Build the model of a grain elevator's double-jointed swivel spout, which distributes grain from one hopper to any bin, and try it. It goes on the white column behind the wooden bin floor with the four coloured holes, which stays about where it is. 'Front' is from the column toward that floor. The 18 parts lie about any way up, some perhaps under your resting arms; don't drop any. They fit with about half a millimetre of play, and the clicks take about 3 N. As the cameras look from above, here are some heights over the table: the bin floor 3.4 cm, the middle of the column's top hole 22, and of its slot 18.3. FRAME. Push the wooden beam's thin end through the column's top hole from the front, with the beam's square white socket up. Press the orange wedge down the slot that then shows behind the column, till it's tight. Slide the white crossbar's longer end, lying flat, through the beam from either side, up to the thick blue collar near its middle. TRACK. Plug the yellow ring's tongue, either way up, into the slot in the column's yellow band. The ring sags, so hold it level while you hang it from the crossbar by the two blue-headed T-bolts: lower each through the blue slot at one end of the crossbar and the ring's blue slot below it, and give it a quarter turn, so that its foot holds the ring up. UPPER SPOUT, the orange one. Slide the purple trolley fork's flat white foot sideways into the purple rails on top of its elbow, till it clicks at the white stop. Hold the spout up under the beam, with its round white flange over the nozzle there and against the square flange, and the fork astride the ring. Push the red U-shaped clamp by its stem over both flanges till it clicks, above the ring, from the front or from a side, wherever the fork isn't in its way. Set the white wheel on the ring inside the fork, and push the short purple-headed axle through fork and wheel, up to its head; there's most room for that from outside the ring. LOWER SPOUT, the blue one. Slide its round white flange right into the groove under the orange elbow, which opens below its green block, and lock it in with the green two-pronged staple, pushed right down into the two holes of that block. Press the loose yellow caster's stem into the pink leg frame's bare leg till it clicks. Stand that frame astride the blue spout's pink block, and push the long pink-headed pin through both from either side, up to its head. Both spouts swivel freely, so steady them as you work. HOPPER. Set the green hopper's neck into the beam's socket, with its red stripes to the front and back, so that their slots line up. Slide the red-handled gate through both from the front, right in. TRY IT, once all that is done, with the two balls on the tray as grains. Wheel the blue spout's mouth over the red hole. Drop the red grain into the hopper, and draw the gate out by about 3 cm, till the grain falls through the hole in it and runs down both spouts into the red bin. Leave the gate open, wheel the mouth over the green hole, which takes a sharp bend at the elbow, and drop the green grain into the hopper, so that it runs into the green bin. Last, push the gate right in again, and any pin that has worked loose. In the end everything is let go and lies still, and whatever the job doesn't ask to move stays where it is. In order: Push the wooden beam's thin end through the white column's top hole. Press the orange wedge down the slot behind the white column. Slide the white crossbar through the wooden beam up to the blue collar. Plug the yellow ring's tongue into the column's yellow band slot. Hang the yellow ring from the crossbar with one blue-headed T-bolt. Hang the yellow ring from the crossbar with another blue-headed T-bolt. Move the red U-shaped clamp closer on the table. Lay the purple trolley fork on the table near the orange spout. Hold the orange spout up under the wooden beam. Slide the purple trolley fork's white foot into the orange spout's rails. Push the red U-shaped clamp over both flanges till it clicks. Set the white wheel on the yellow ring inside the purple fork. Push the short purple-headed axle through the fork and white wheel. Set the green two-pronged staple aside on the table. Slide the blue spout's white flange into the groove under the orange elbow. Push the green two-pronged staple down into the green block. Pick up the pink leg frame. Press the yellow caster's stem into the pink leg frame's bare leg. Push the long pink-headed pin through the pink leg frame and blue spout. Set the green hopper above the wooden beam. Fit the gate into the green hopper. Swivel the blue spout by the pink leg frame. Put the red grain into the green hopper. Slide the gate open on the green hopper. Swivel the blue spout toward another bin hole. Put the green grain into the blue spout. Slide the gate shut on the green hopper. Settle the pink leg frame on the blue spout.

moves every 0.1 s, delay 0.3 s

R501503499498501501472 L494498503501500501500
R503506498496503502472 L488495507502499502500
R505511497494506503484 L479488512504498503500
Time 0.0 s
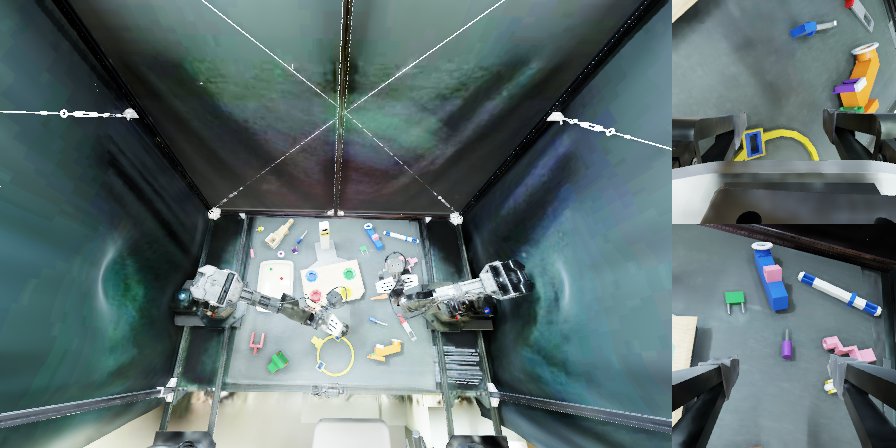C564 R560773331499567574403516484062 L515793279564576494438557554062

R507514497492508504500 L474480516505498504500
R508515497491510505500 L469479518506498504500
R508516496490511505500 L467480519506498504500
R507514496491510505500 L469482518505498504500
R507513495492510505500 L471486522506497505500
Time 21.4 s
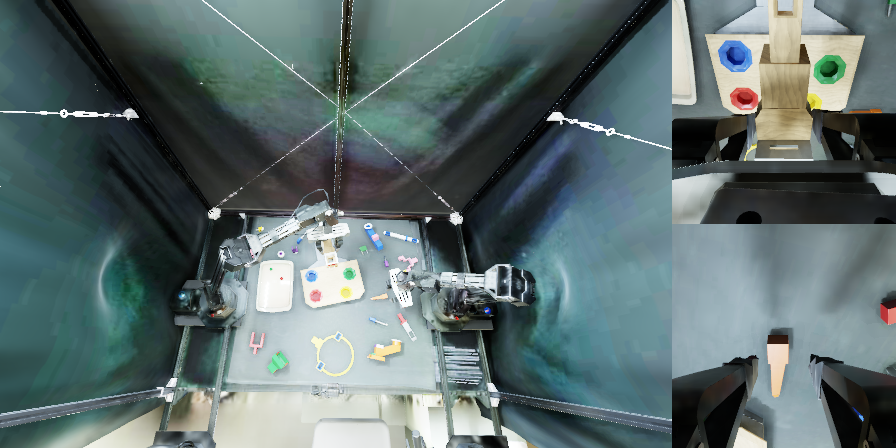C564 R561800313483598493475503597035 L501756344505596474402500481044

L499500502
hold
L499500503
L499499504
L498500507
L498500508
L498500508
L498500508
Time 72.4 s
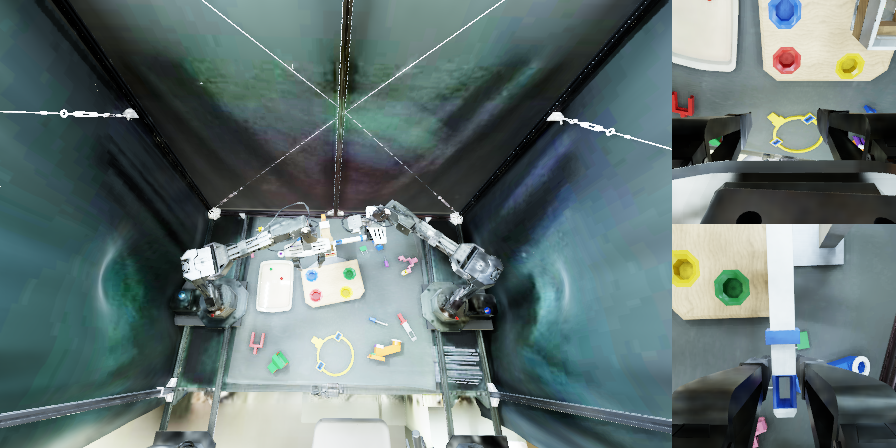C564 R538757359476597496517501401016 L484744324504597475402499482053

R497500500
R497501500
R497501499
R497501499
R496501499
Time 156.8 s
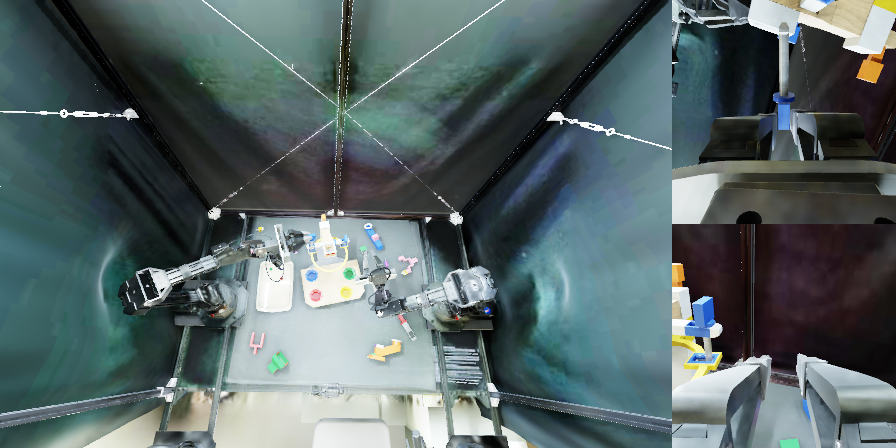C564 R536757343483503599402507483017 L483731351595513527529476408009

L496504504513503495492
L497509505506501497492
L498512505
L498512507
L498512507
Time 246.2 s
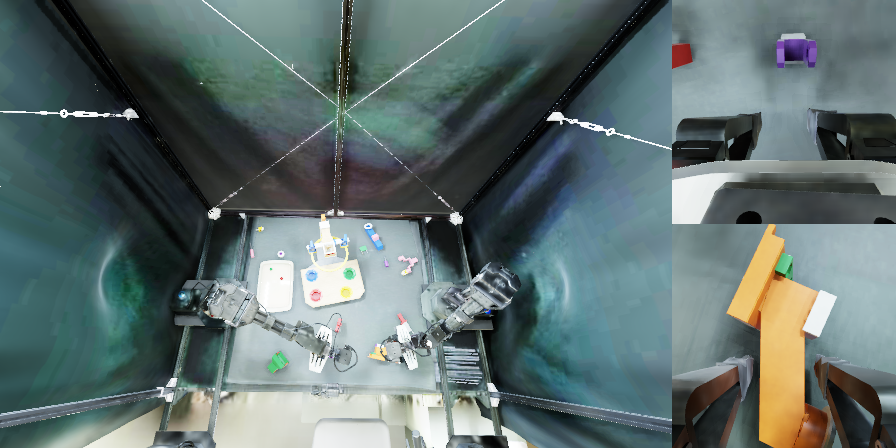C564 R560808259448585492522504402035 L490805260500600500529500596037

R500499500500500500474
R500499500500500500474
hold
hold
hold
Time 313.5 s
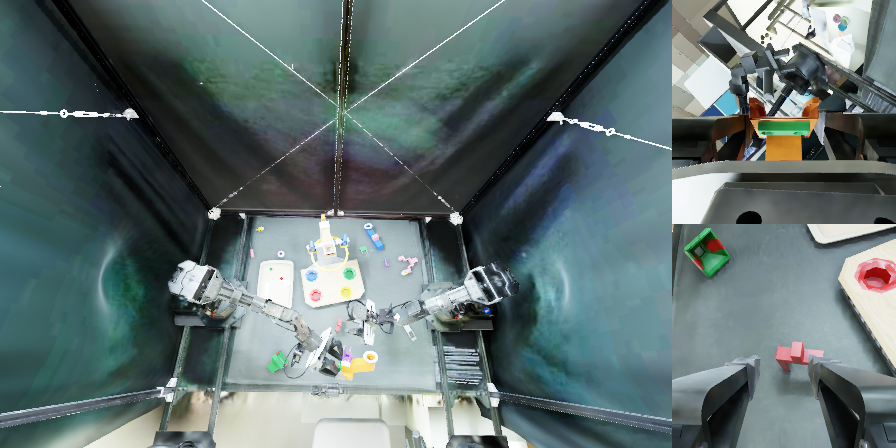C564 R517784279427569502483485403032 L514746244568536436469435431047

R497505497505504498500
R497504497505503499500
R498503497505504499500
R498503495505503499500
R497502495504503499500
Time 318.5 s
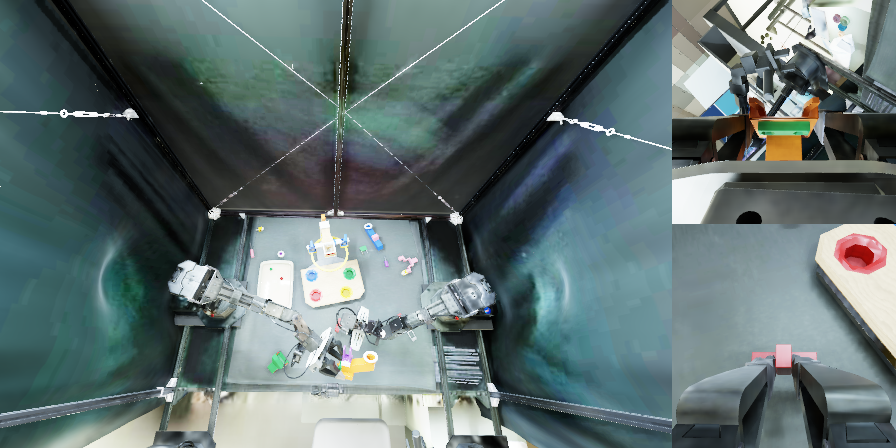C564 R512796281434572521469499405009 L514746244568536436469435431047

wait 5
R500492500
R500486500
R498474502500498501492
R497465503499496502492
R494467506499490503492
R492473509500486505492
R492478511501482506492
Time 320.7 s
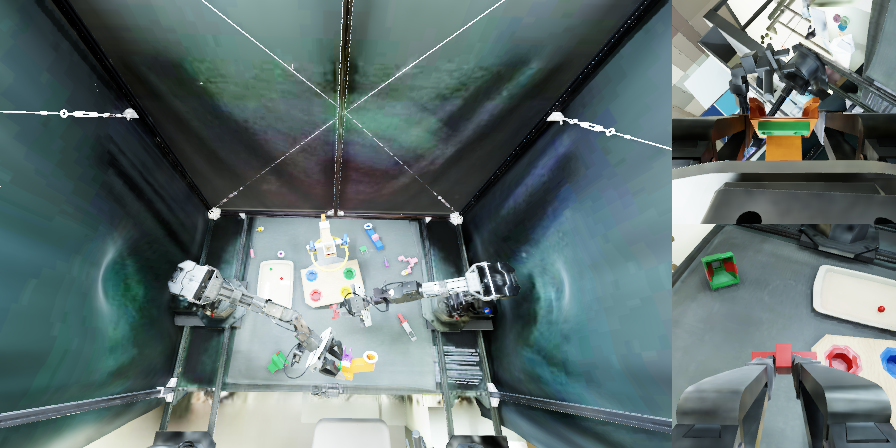C564 R509772291418555486526513404009 L514746244568536436469435431047

R507485485508480507492
R505485483509480506492
R503484481509480506492
R501483479509480506492
R500484479510480505492
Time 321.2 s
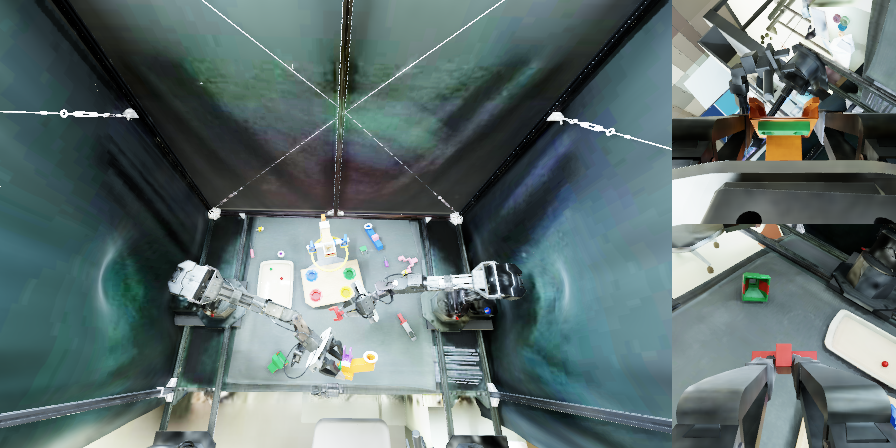C564 R512765289418548468549528418009 L514746244568536436469435431047

R499489486507487503492
R500493487507488502492
R500495485507487501492
R500496487506489500492
R501497487507488499492
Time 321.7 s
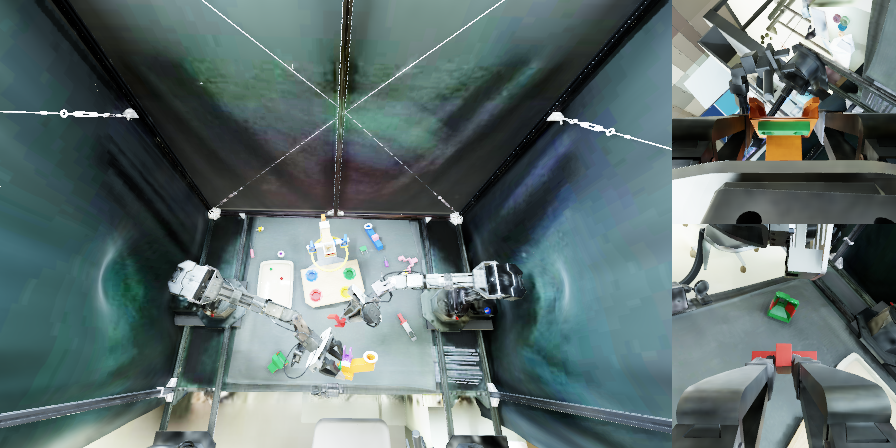C564 R512759282426548453567545441009 L514746244568536436469435431047

R503498487508488499492
R503499488507489499492
R503500490509488499492
R504501490511486498492
R503501492508489498492
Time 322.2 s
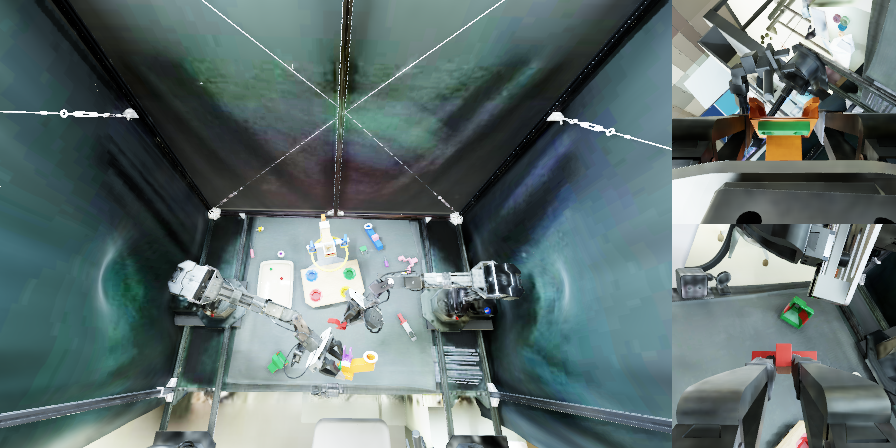C564 R513758280434554448575552458009 L514746244568536436469435431047

R503500494509490498492
R504501497511489497492
R503501496508491498492
R502501495503495498492
R500501494
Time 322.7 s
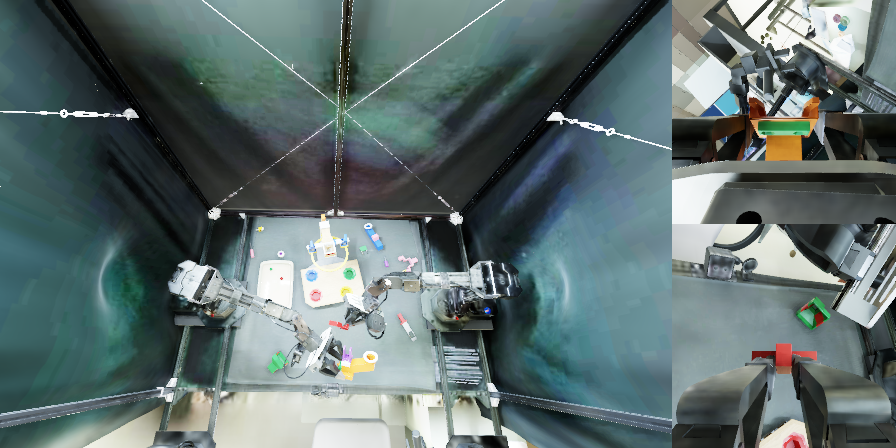C564 R514757279444564448581556481009 L514746244568536436469435431047

R499500495
R499500494
R499500494
R499499495
R500499497
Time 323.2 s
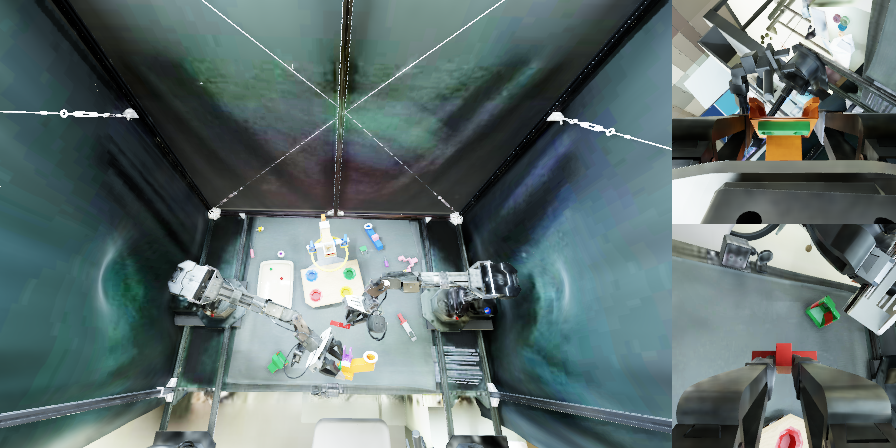C564 R515758279448568449583555490009 L514746244568536436469435431047

R500499498
hold
hold
hold
hold
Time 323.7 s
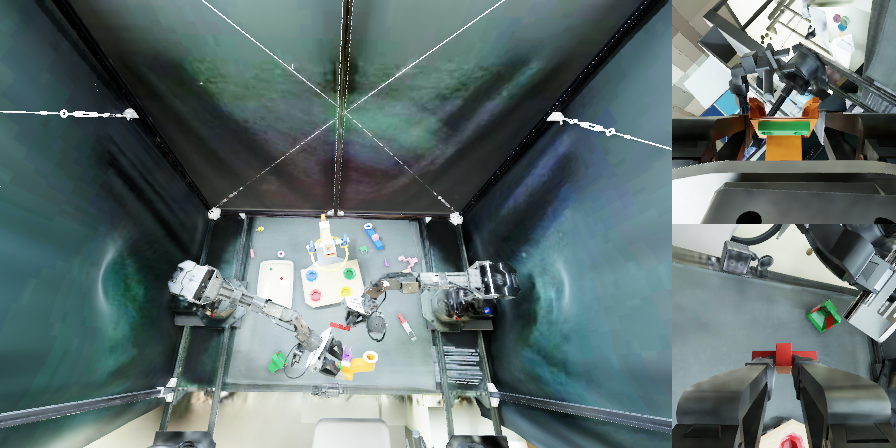C564 R515757278448568448583554489009 L514746244568536436469435431047

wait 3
R502502504507496499492
R504503508514491498492 L500500501
R505502514520489497492
R506502518521490496492
R505501523522492496492 L502504505500498501490
R504501526522493496492 L504506509501495501490
R503497531523494496492 L507515518502491502490
R503496534523495495492 L507521524503488503490
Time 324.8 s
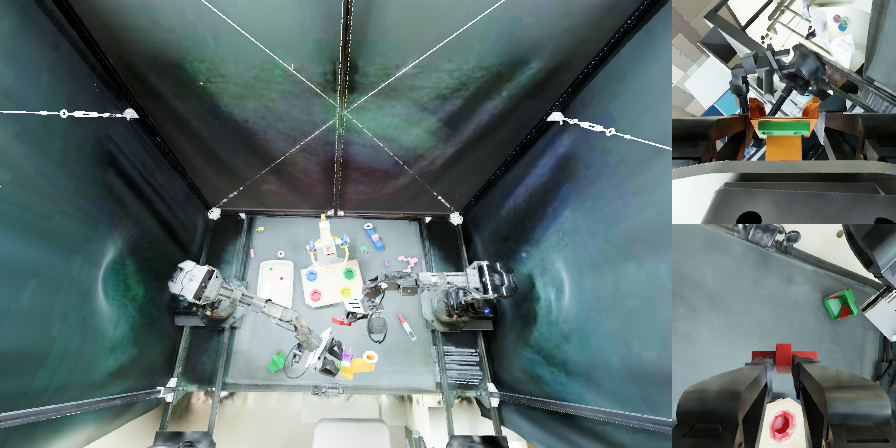C564 R516757284458582461586550513009 L514746244567536436469435431047

R502492535523498496492 L507526531504486504490
R501491535522499497492 L507529535505485505490
R501493526516499498492 L505523528505488504490
R500491525515500498492 L503523529505488504490
R501488528516501498492 L500527531506487505490
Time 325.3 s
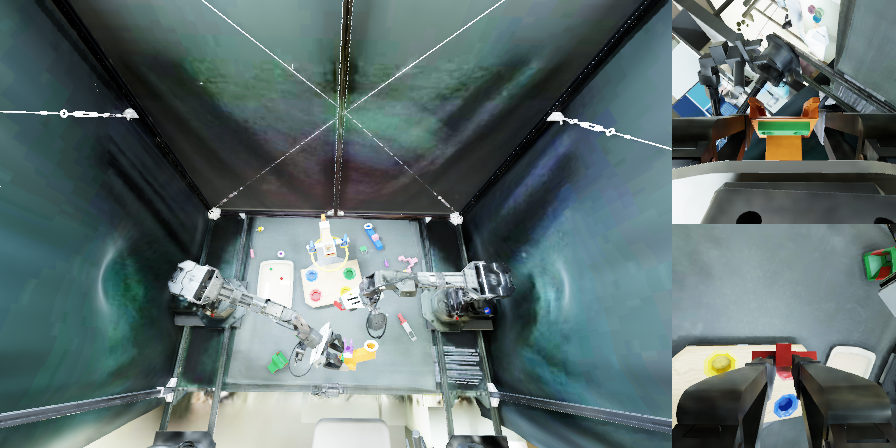C564 R517754296465592484587538532009 L517752252575540447482436425047

R501487528516501498492 L500528534506486505490
R501486529516502498492 L498527536506486505490
R501483530517503498492 L496528538506485505490
R501483529516504499492 L495527536506486505490
R502481529516504499492 L493526536507486505490
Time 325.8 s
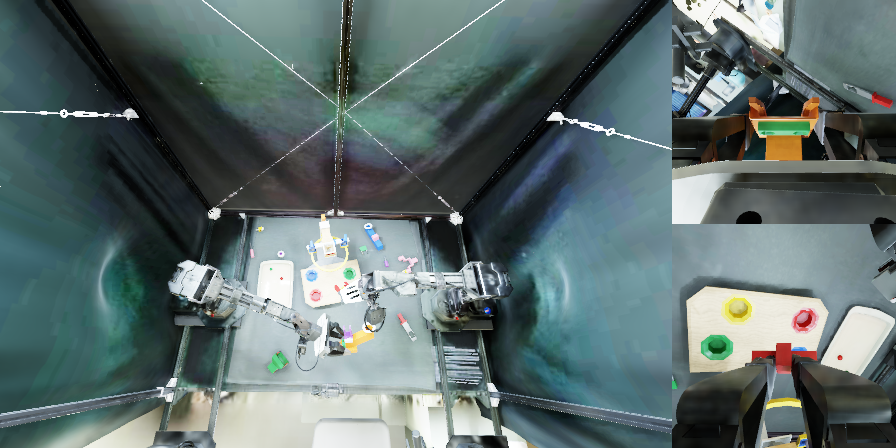C564 R517749306469595506588527538009 L518762264580548465500441419047

R503479530516505499492 L490527538507486506490
R503478529516504500492 L489525537508487506490
R504477529516505500492 L487525537508487506490
R504476528516506500492 L485525538508487506490
R504476527516507500492 L484524537508488506490
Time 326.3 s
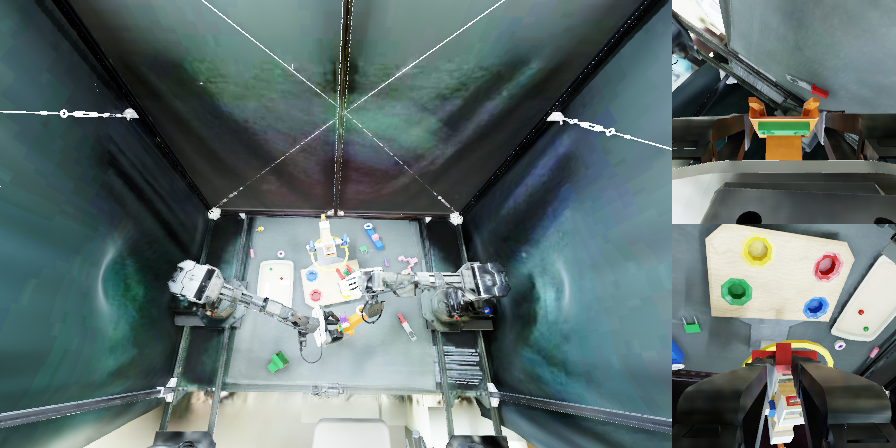C564 R518741317472592528591517537009 L515772278582556487521449417047

R505478525516507500492 L482522538509487506490
R506480525516508499492 L480522538509487507490
R505481524515507500492 L479521536509488507490
R504490519514507499492 L477520536509489507490
R503499515512506499492 L475519536510489507490
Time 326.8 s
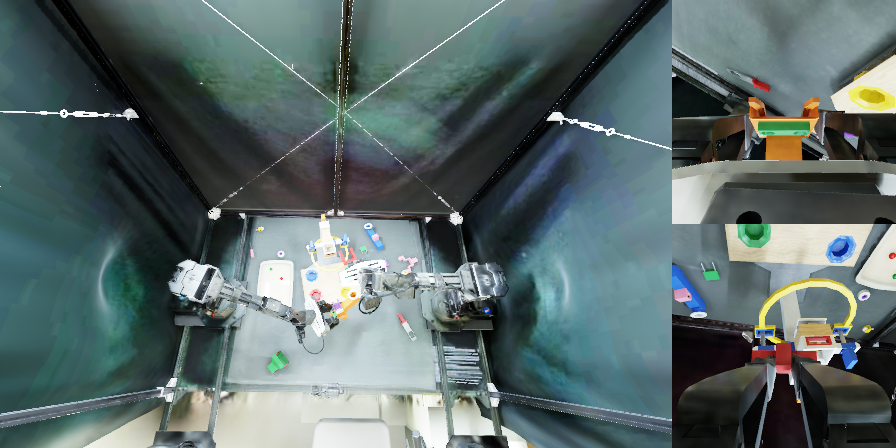C564 R519732327476583550595509531009 L509781292577563509541461418047

R503505511511505498492 L475518535510489507490
R504508509510504497492 L473516535511489508490
R504510509509503497492 L471516535511489508490
R503509507508502497492 L470516534510489508490
R503506506506501497492 L470513535510490508490
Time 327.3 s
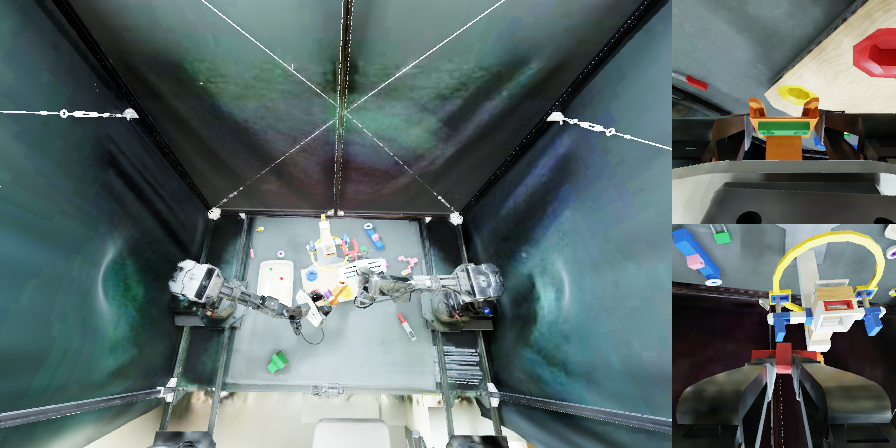C564 R520729333481574564597506522009 L500788306568568529559474424047

R503504505504500498492 L470511535511490509490
R503502505503500498492 L471510534511491509490
R503501504503500498492 L479507524508494506490
R503500504503500498492 L489504522505496505490
R503500504503499498492 L495501522505498504490
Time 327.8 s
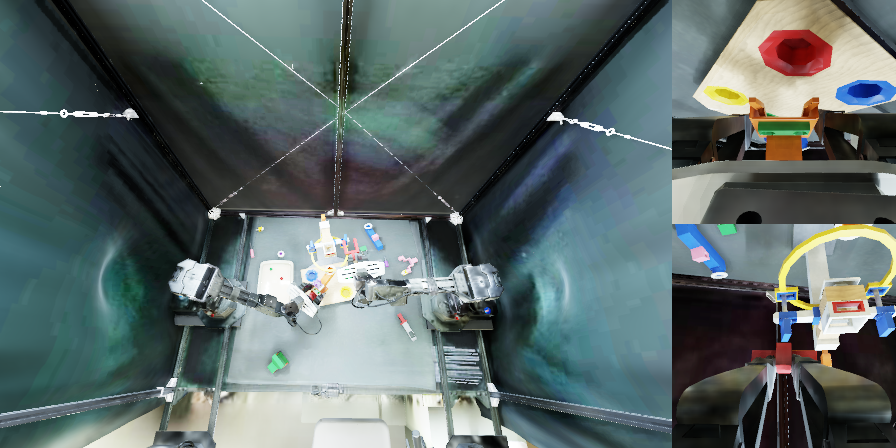C564 R521732334484571569598504519009 L487792320553569550574492433047

R502501504 L498500524504498504490
R502499502 L500499521504498503490
R501499501 L501499515503499502490
L502499511503500502490
L503500509503501502490
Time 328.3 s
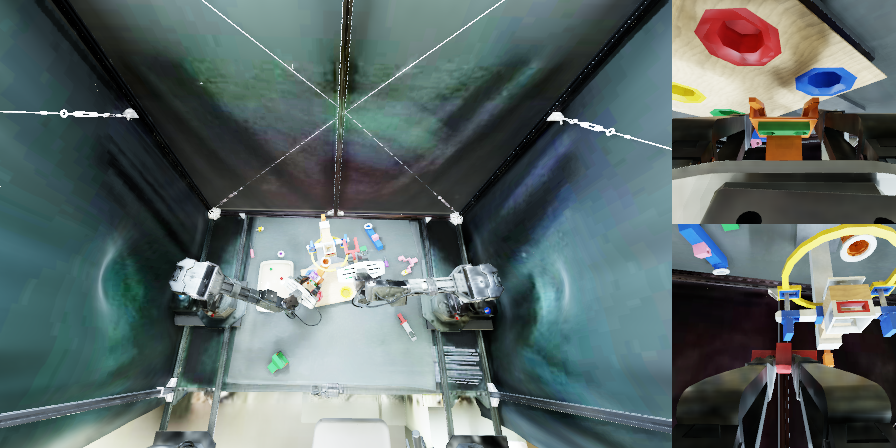C564 R521732334485569570598502519009 L485792328547569555578497437047

L504500508502501502490
L504501508502501502490
L504501508502501502490
L504502508502501503490
L503503506502501503490
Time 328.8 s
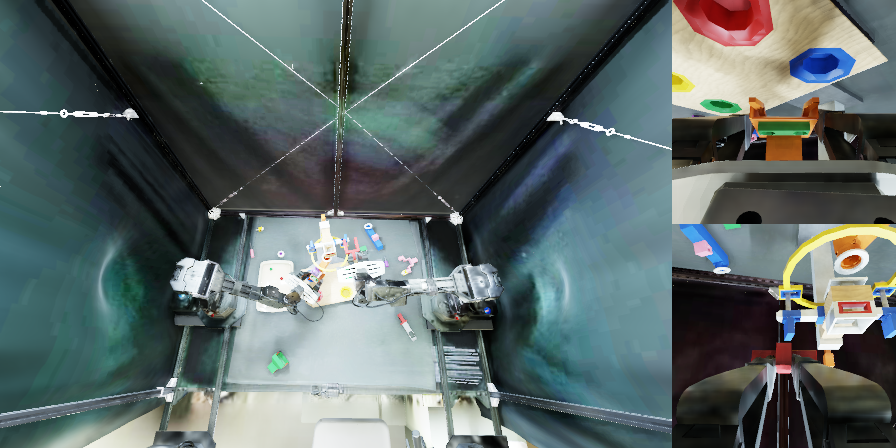C564 R521732334485569571598501520009 L486791331547568556578498438047

L501504505502501502490
L499505504502501502490
L500504503502501502490
L499504503502501502490
L499505503502501503490
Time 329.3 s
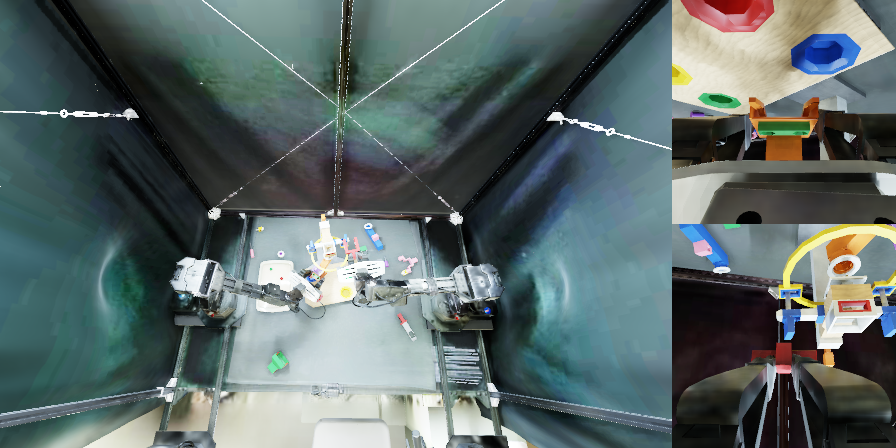C564 R521732335485569571598501520009 L488790333547568556578498438047

L498504503
L499502502
hold
hold
hold
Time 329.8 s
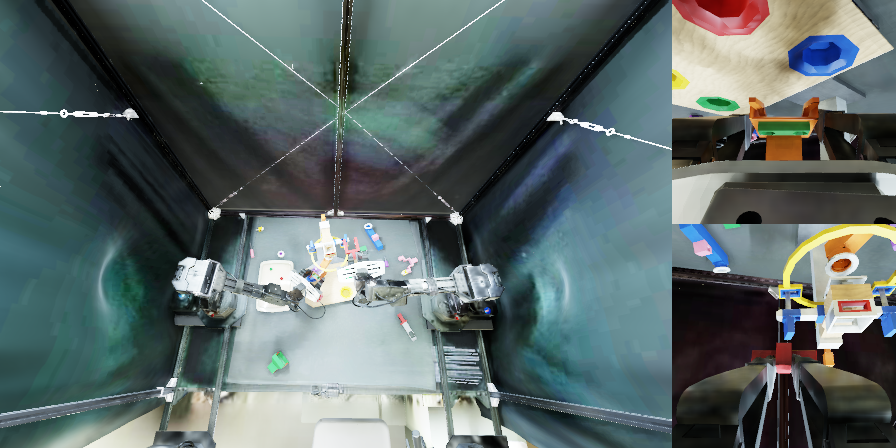C564 R521732335485569571598501520009 L488791333546568557578500437047

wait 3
L501501501
L500501501
hold
L501498500
L501496500
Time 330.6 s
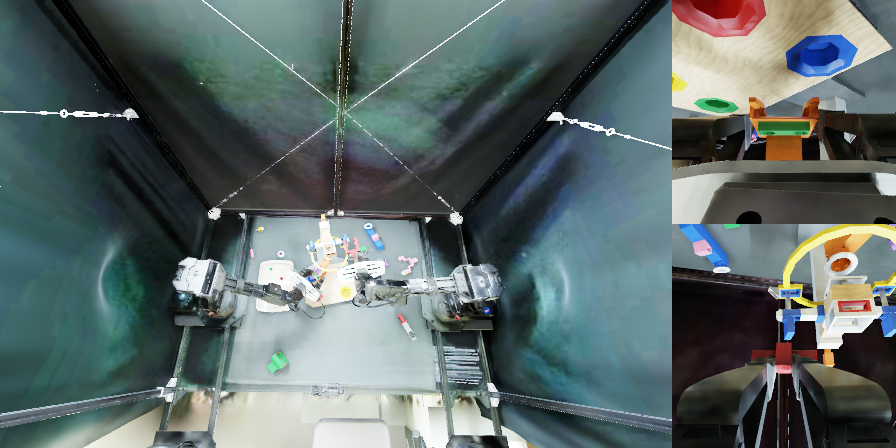C564 R521732335485569571598501520009 L488791334546568557578501437047

L501495500
L501493500
L501492500
L502490500
L502489500
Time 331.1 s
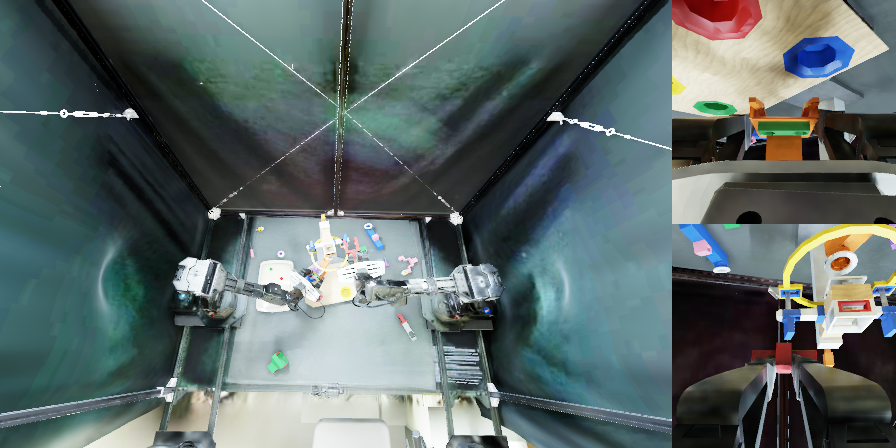C564 R521732335485569571598501520009 L487791334545569557577502437047

L503488500500499497490
L503489500500499497490
L503489499
L503488499
L503489498
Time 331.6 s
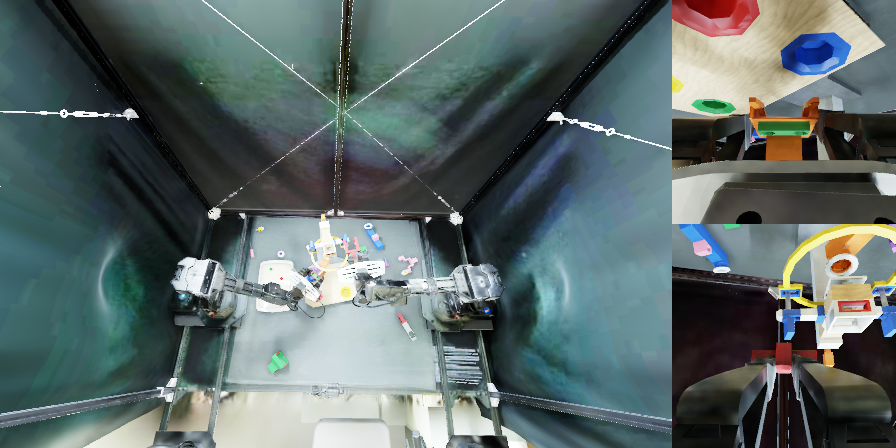C564 R521732334485569571598501520009 L487790334544569558578503437047

L503489498
L503489498
L503488498
L503488498
L503487498
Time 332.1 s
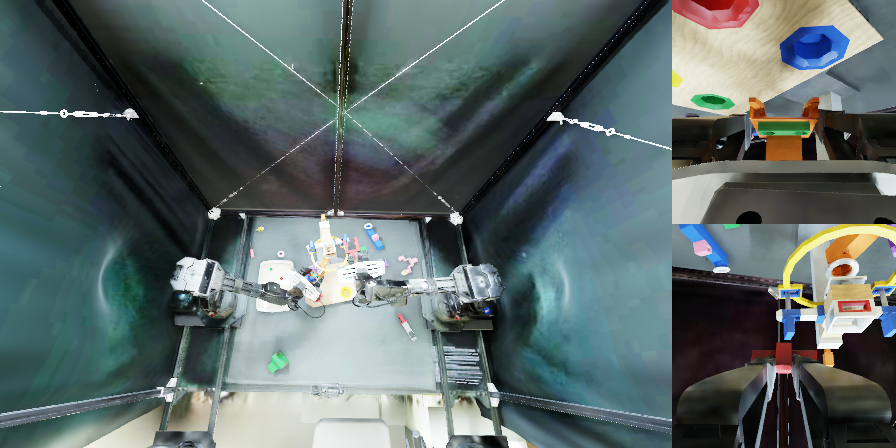C564 R521732334485569571598501520009 L487789334544569558578503438047

L503486498
L503486498
L503488498
L503487499
L503488498
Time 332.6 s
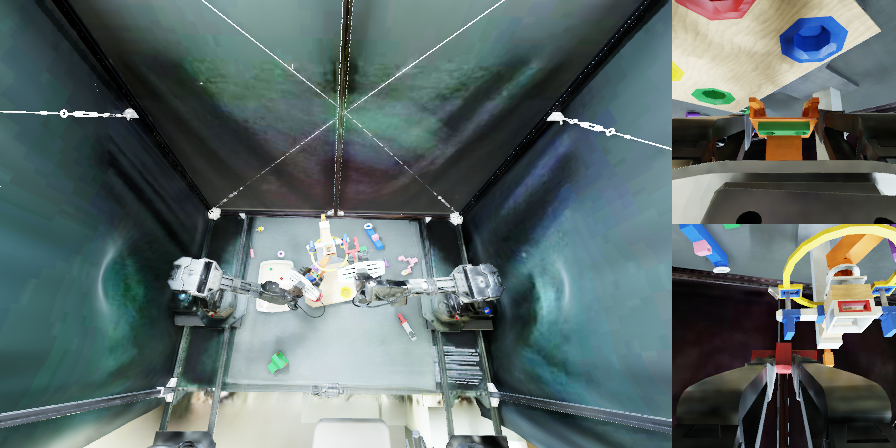C564 R521732334485569571598501520009 L487787334544569558578503437047

L503489498
L503491498
L503492498
L503492498
L503492498
